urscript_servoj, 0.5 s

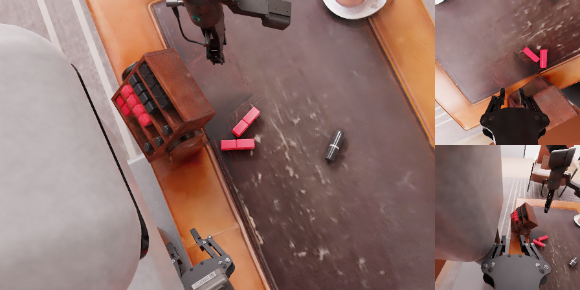R joints -3 83 -53 -134 26 -9 29, 105 -41 371, -10 90 -42, 99 11 0, 30. L joints -68 66 113 -106 -91 38 18, 306 272 181, 12 -12 -98, -49 -87 5, 30. Camera 141 -73 1124, 9 19 -98, 91 -42 0
servoj([-0.0479, 1.4478, -0.9268, -2.3438, 0.4459, -0.1529, 0.5047]) # right
rq_move(148) # right
servoj([-1.1802, 1.1605, 1.9652, -1.8569, -1.5959, 0.6677, 0.3060]) # left
rq_move(148) # left

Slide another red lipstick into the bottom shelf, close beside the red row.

rq_move(146) # right
servoj([-1.1395, 0.9073, 2.0293, -1.5390, -1.1227, 0.2959, 0.0180]) # left
rq_move(146) # left
